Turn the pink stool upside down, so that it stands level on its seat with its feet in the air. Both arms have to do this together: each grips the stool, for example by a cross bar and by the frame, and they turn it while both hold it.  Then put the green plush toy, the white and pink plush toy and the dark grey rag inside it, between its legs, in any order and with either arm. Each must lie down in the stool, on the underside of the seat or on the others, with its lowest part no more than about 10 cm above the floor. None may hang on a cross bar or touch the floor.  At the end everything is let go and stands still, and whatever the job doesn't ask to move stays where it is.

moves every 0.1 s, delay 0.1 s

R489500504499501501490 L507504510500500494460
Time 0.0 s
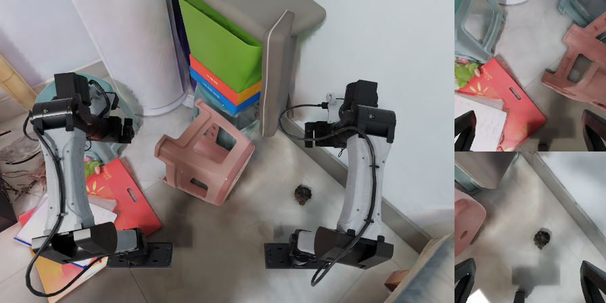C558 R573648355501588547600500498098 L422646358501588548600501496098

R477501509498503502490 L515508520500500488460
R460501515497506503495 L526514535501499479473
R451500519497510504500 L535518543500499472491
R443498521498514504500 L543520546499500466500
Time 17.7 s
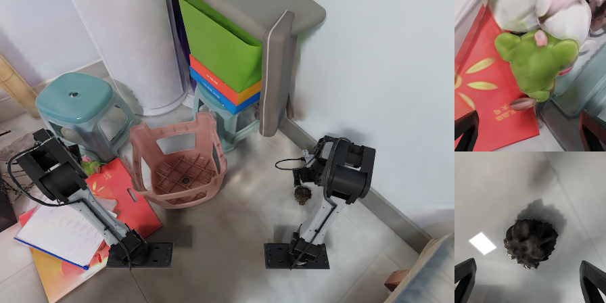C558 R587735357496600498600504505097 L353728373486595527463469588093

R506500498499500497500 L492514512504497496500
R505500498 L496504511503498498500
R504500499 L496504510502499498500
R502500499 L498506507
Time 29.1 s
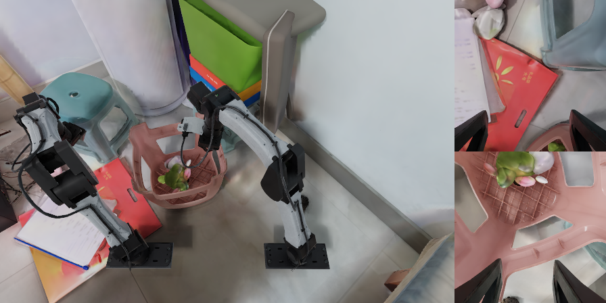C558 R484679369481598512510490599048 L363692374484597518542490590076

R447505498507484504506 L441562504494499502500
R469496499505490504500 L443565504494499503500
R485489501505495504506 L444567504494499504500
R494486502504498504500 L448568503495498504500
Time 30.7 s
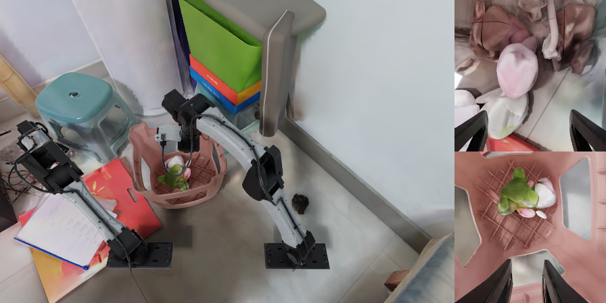C558 R467682369476596514493484598030 L323732381468594512537500593076

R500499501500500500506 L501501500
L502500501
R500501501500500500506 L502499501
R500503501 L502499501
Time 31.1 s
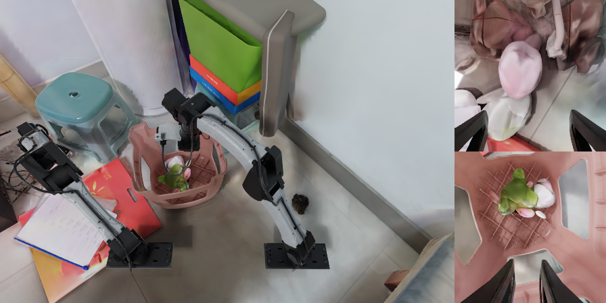C558 R467681369475596515493483598025 L322734380469594511537501593076

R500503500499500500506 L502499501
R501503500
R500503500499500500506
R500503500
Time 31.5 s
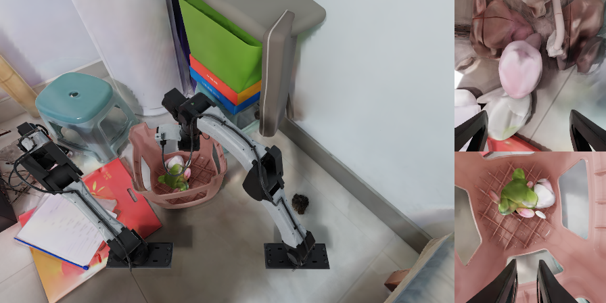C558 R467680369475596515493483598021 L322734380469594511537501593076

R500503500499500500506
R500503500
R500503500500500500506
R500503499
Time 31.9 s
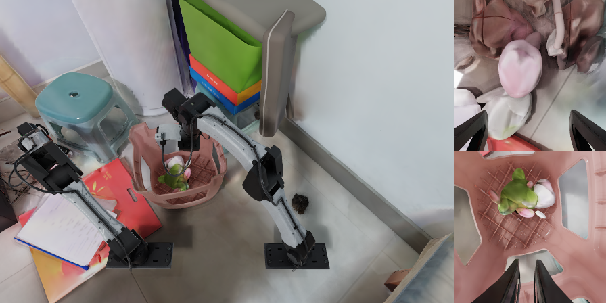C558 R467680369475596515493483598016 L323734380469594511537501593076

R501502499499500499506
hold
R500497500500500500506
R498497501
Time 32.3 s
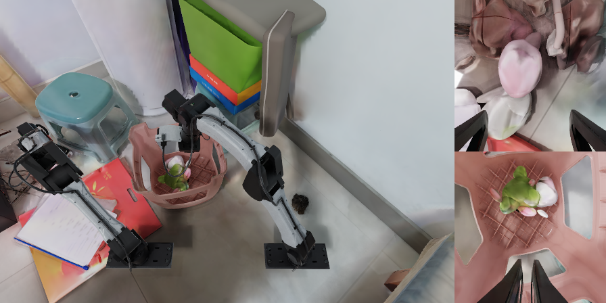C558 R467682368476596514493484598011 L323734380469594511537501593076

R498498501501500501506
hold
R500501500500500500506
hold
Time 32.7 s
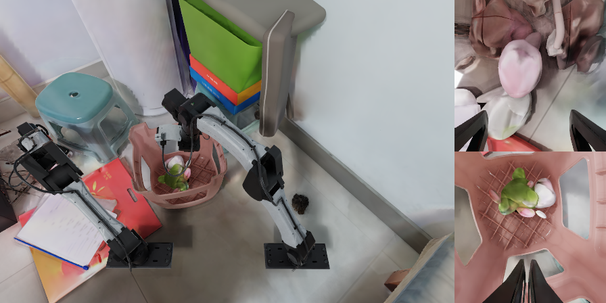C558 R467681369476596514493483598006 L323734380469594511537501593076

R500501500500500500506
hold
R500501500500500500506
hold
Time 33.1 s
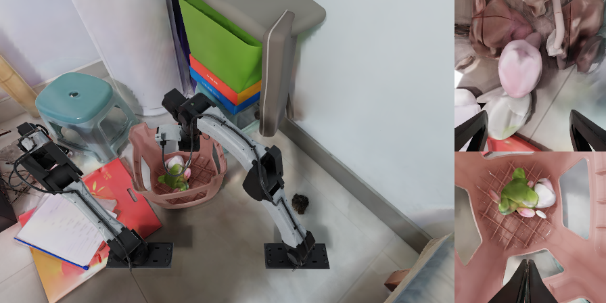C558 R467681369476596514493483598002 L323734380469594511537501593076

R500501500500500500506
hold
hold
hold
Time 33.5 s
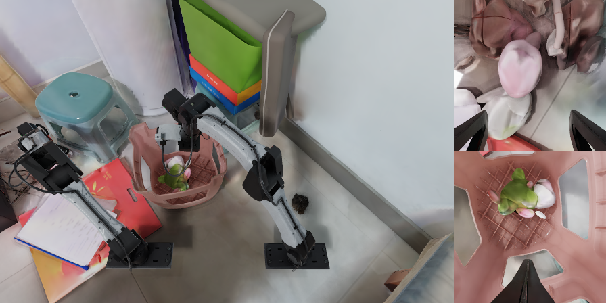C558 R467681369475596515493483598000 L323734380469594511537501593076

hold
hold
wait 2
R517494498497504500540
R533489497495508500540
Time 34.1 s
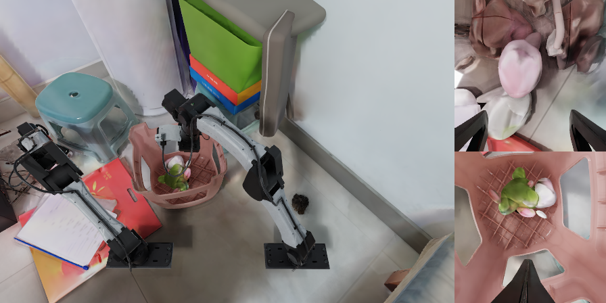C558 R468682368476596514493484598010 L323734380469594511537501593076

R554480495492513500540
R569475495490518501540
R577480491489521501540
R577487488489522501529
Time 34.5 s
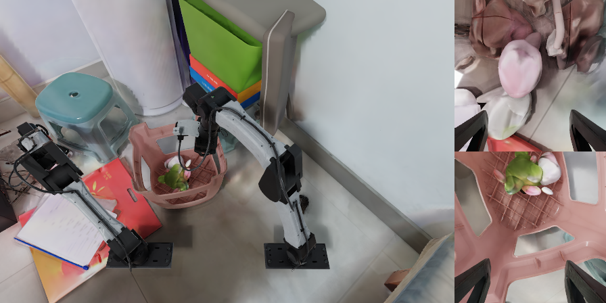C558 R486676367478597510506492599077 L323734380469594511537501593076

R576500485489522500514
R576510485489522499500
R574523485489522498500
R570532488490522498500
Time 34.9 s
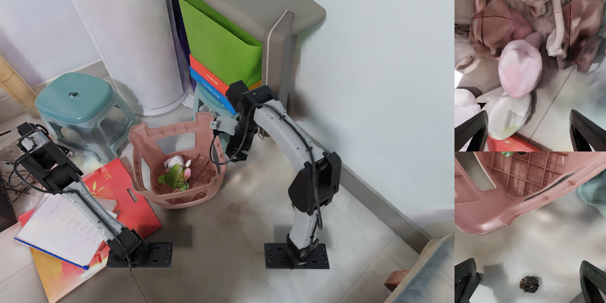C558 R514675363481598504531502595097 L323734380469594511537501593076

R565541489491521497500
R562547489492521496500
R560551487493520495500
R560553486493520494500
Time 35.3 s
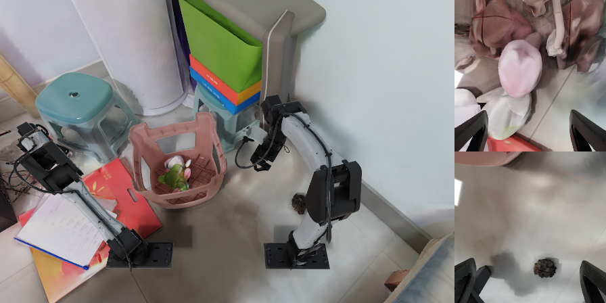C558 R534687360484599501551507586097 L323734380469594511537501593076

R560554485494519493500
R561555484495519492500
R560556481495519492500
R559556479495518491500
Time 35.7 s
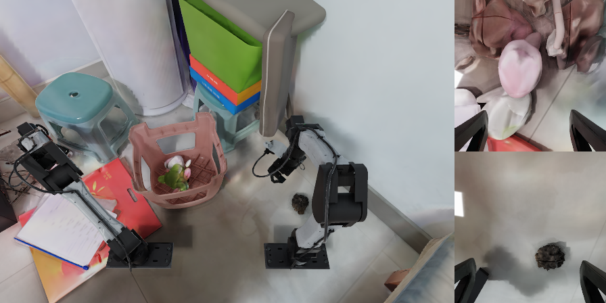C558 R554706356488599500570508571097 L323734380469594511537501593076

R557556476495518491500
R555558473494517492500
R547552472493514493500
R538545473493511494500
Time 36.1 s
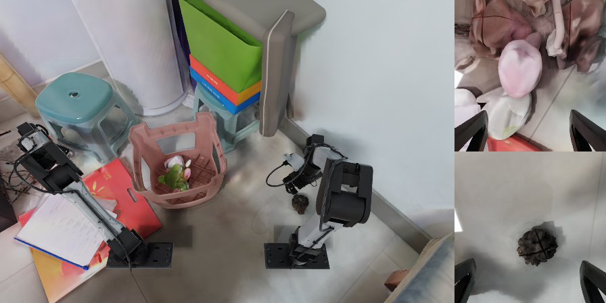C558 R575725351496600504586501551097 L323734380469594511537501593076

R522528481494505496500
R511516486493502498500
R504509491494500498500
R503508493495500499500
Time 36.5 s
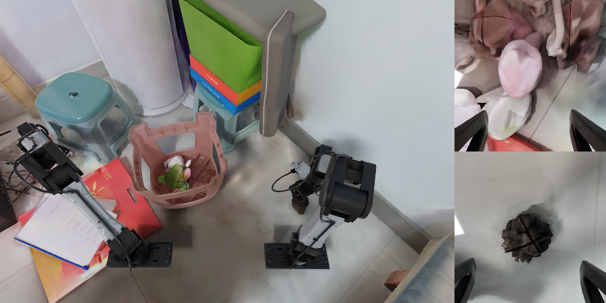C558 R582732347499600503590499544097 L323734380469594511537501593076

R503508493495500499500
R503508494495500499500
R503505495497500499500
R502502498
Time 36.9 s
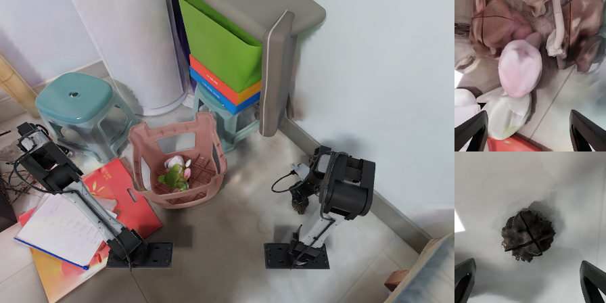C558 R582734346500600500590500544097 L323734380469594511537501593076

hold
hold
hold
hold
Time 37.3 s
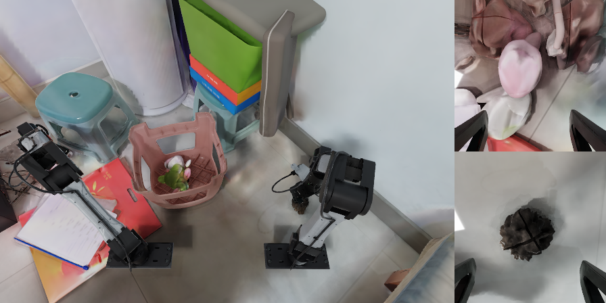C558 R582734345501600499590500544097 L323734380469594511537501593076

R501508500500506500500
R501515500500512500500
R501523498499519500500
R500527495498524501500
R500529495499521501500
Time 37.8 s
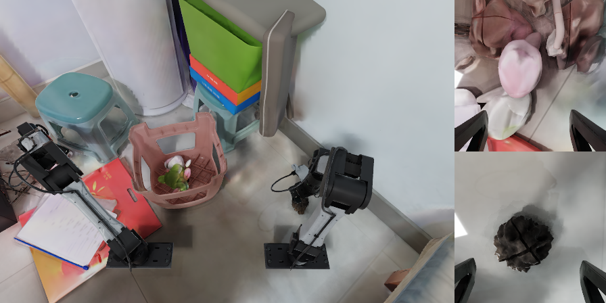C558 R583738346501600500592499538097 L323734380469594511537501593076

R500529495499517501500
R499529495499511501495
R498529495498508501495
R497521495498505501494
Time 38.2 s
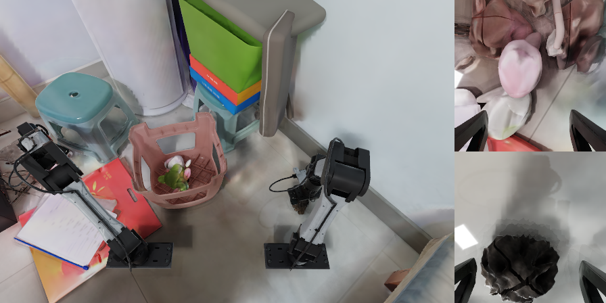C558 R584750346501600500598499522095 L323734380469594511537501593076

R498513496499504500494
R499505498500503500494
R499503498500502500494
R498503499500502500494
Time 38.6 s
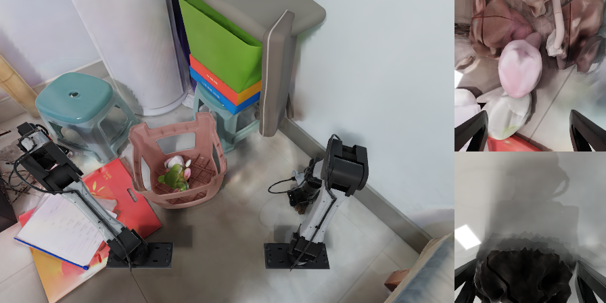C558 R583753345500600499598500520086 L323734380469594511537501593076

R499502498500502500494
R499502498500502500494
R499503498499502500494
R499502497499502500494
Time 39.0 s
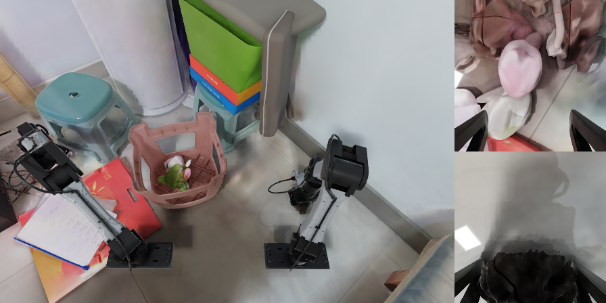C558 R583754346500600500598500520079 L323734380469594511537501593076

R499502497499502500494
R499502497499502500494
R499502497499502500494
R499502497499501500494
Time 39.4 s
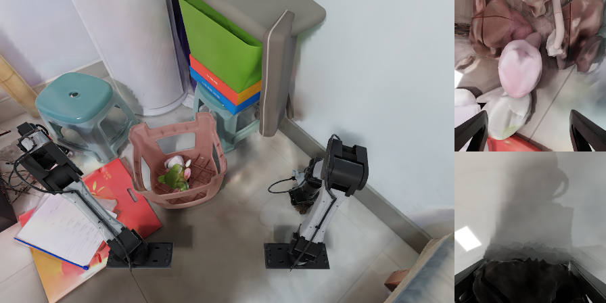C558 R583754346500600500598500519074 L323734380469594511537501593076

R499502497499501500495
R499502497499501500495
R499502497499501500507
R499502497
